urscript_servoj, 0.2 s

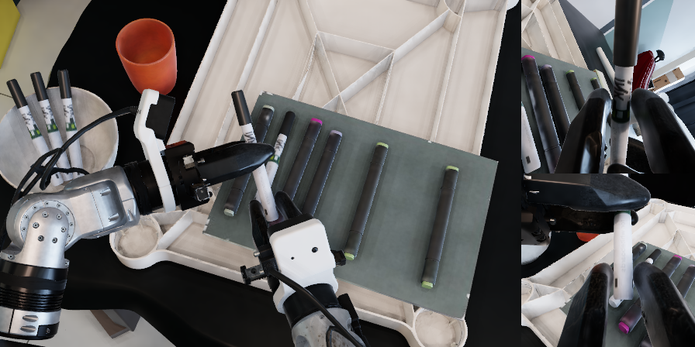R joints -37 -29 60 -7 42 9 -13, 303 86 132, 60 77 -19, 79 -61 0, 13. L joints -12 10 27 -11 -61 60 -16, 337 122 162, 81 -58 -8, -28 -50 82, 13. Camera 92 -40 733, 36 23 -90, 54 -84 0
servoj([-0.6508, -0.5094, 1.0417, -0.1184, 0.7388, 0.1588, -0.2193]) # right
rq_move(207) # right
servoj([-0.2025, 0.1717, 0.4658, -0.1844, -1.0714, 1.0486, -0.2841]) # left
rq_move(207) # left

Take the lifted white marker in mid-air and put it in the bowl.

rq_move(160) # right
servoj([-0.2005, 0.1705, 0.4659, -0.1866, -1.0728, 1.0503, -0.2851]) # left
rq_move(255) # left
